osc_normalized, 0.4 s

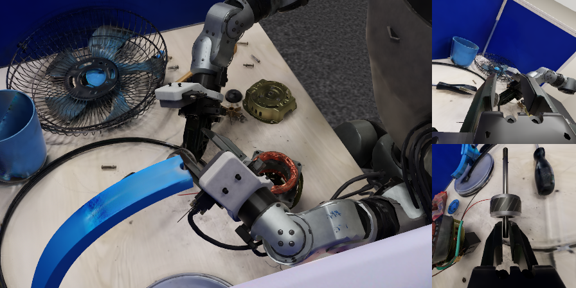R 305 -73 50, 40 71 -58, 58 -69 -43, 8. L 319 20 184, 38 -92 9, -83 -30 47, 34. Camera 418 430 668, -19 -63 -75, -96 29 0

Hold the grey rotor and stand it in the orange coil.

[-0.036, 0.030, 0.119, 0.210, -0.389, -0.023, 1.00, 0.000, 0.008, -0.012, -0.059, 0.096, -0.011, 0.16]
